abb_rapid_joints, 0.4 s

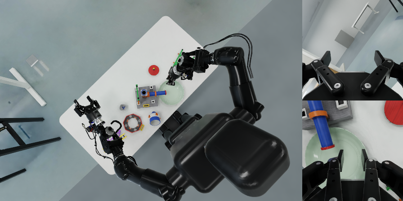R joints 93 -26 -42 76 114 -26 -18, 378 -166 102, 6 35 -94, 66 -71 -23, 35. L joints -46 23 -35 -40 -11 -14 -20, 645 321 264, 99 -11 0, -6 -56 -83, 88. Camera 274 85 1173, 8 -6 -99, -69 -73 -1
T_ROB_R: MoveAbsJ [92.6,-26.1,-42.2,75.9,113.8,-26.3,-18.1], vmax, fine, tool0;
T_ROB_R: g_MoveTo 35.0;
T_ROB_L: MoveAbsJ [-46.1,23.1,-35.4,-40.0,-11.4,-14.0,-19.5], vmax, fine, tool0;
T_ROB_L: g_MoveTo 87.6;

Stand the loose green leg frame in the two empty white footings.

T_ROB_R: MoveAbsJ [87.5,-35.6,-46.4,71.9,118.9,-23.2,-12.4], vmax, fine, tool0;
T_ROB_R: g_MoveTo 33.6;
